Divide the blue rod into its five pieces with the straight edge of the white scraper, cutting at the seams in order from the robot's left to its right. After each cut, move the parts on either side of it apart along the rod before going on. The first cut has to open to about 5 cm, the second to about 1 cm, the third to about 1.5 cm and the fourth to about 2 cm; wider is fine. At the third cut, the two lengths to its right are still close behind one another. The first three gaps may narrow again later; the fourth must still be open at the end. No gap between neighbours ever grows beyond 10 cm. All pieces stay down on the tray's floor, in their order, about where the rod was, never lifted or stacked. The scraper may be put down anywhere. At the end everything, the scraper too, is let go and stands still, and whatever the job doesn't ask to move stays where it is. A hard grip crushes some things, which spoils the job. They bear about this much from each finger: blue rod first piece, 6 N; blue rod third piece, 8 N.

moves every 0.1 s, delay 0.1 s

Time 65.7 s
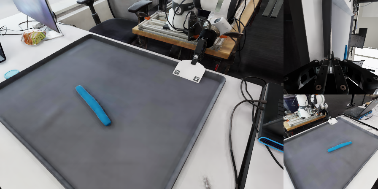C546 R548608395447538424479408468003e564464427

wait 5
R500494500
R500488499
R500481494500508496496
R500475490501515493496
R498471483502521490496
R496468477502523489496
R491469474503523488496
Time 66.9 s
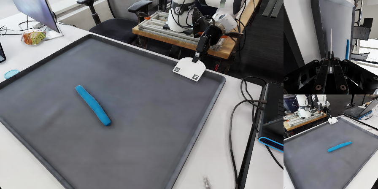C546 R548603393439544434467410471003e561458434

R487471473503523487497
R481473472504523487497
R477475472504523486496
R472478470504523486496
R468480469504523486497
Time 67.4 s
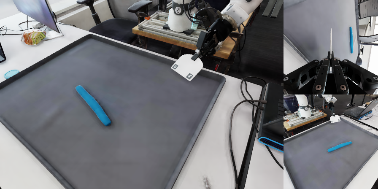C546 R543594383430557457445418481003e555448448

R476487478503516490496
R475490478504515489497
R473492479504515488496
R475493481504513490496
R470492477503514489497
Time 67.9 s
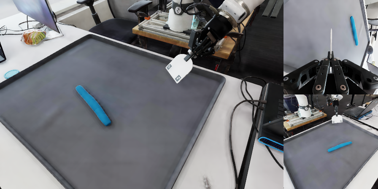C546 R533588374431569475431428493003e551446453

R467493477503515489497
R468495478503514489497
R465496477503513489497
R463498477503513488496
R464501477503513488497
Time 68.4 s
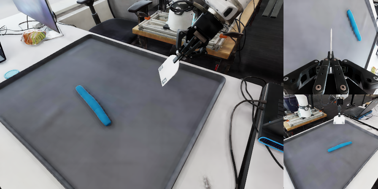C546 R521583366438578488422438506003e546446453

R462504476503514487497
R461507475503514487497
R460509475503514486497
R459510474502513486497
R458512474502513486497
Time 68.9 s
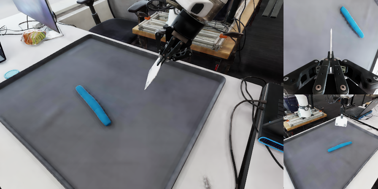C546 R507579358450586499415451521003e540448450

R457512474501513486497
R457514475501514486497
R457515475500514487497
R457515477500514487496
R457517478500514487497
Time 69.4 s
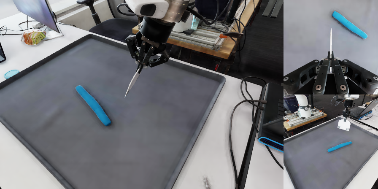C546 R491578349465594504414466538003e532452445

R457517479500515487497
R461518482501514488497
R461519482500515487497
R463520482499516486497
R468520485499514488497
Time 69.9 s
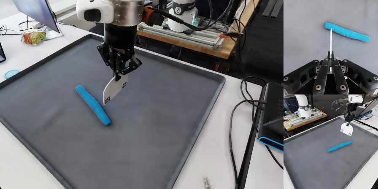C546 R475578341480598503419482555003e522458440

R472521487499514489497
R478522489500513489497
R484522491500512490497
R487521493501510491497
R493519496502507493497
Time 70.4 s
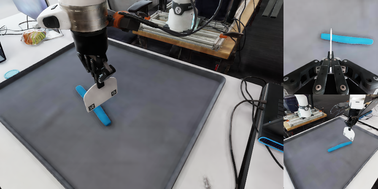C546 R463580336491600499428494569003e514465437

R496519498502507493497
R498519498501508493497
R497519499501509493497
R496520500501509493497e492515490
R496520500501510493497e492515490
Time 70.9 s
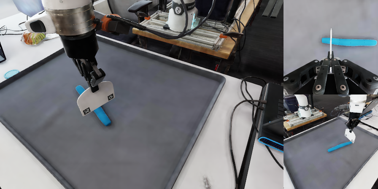C546 R460581334496600496433500575003e511468435

R496520501502510494497
R498519502503507495497
R500518504504505497497
R502518505504504497497
R503517506504503498497
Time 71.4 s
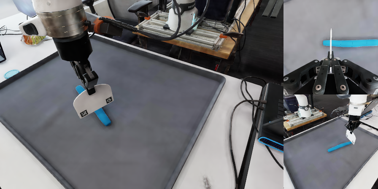C546 R458582332500600494438505579003e509470435

R504517506504503498497
R504517506504503498497
R503515505504503498497
R502510503503502499497
R501504500
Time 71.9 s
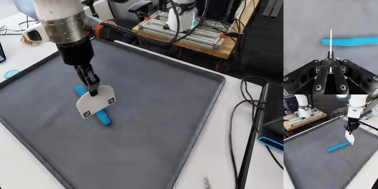C546 R458586334502600497440504580003e509471434

hold
R500498499
R500498500
hold
hold
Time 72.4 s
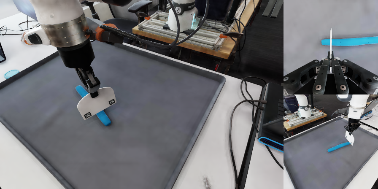C546 R459586334502600498441503581003e509473433

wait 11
R499508501
R497516500499499501497
R497524500
R496531498
R495529497
R495524496
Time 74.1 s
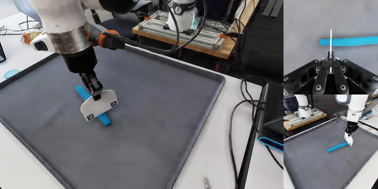C546 R459592335503600498441503581003e508474432

R493517498498499501497
R492513500497499500497
R489509504491499496497
R486508508485499491497
R484507513480498488497
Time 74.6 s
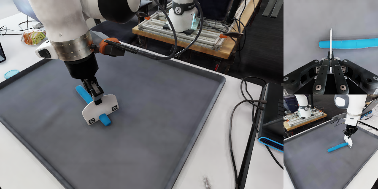C546 R459596335505600495442508581003e506476433

R482507516478498487497
R483510517477498487497
R484511516476499486497
R486513514475499486497
R485515514475499485497
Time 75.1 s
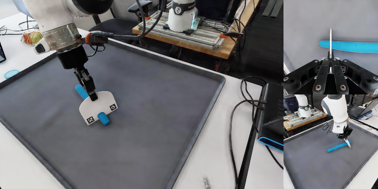C546 R454597340524592469447539575003e495475445

R488512510482499491497
R490508505490499497497
R495499498502499506496
R497491495511499512496
R499487493518499517496
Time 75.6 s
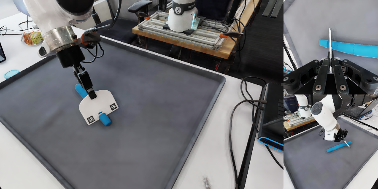C546 R453599343534583456452555568003e487479453

R500483490522499520496
R503484486524500521496
R505485483524500521496
R509488476523501520496
R512491470521501518496
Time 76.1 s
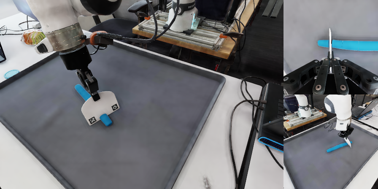C546 R457596338516597481442525578003e500474440

R508494472516501515496
R506497472512501512496
R503502472510500510496
R499505475507500507496
R498506476504500505496
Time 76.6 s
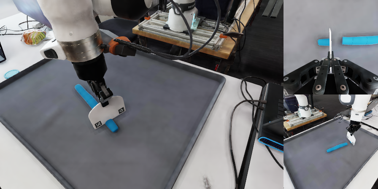C546 R466593329502600499440502580003e510476429

R495505480502501504496
R493503485502501504496
R490494493502500504496
R488485498501500504496
R480478510501500503496
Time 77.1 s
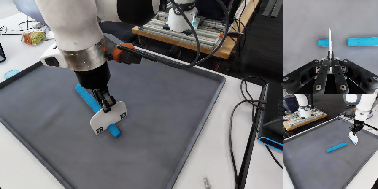C546 R468593324501600501440499580003e511479425

R474473521501500503496
R469479532
R469487538
R474495539501498502496
R484499529501497501496
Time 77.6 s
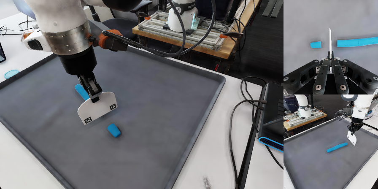C546 R459587331499600502443498582003e510476429

R488500522500497502496
R491500517499496502496e503489508
R490500515499496502496
R490499514499497502496
R492498511498497501496
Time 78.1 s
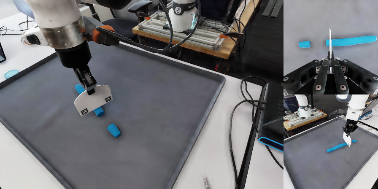C546 R454588339499600504442496582003e509473432

R494498509498497501496
R494497509498497501496
R494498509498497500496
R494498508498498500496
R495497506498498500496
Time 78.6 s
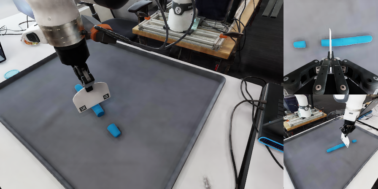C546 R452588342499600504442496581003e509472433

R496497503498498501496
R498497501498497501497
R499497500497497501496
R499497500498497501496
R499497500498497501496
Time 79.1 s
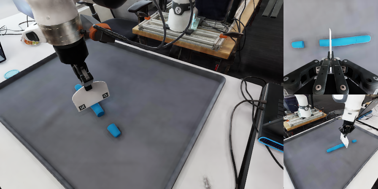C546 R451588343498600504442496581003e509471434

R499497501
R499498501
hold
hold
hold
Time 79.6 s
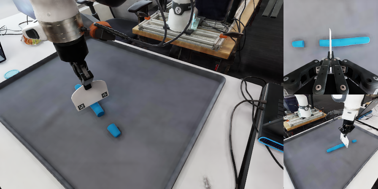C546 R451587344497600503440496580003e509470435

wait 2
R501501496
R503502494500501499496
R503508494
R502513494
R502522495
R501530494
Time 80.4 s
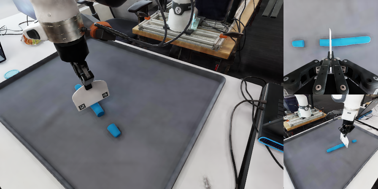C546 R451588344498600502440497580003e509470435

R501529494
R500526494
R498519496498501498496
R496514499496501497496
R492511504490500492496
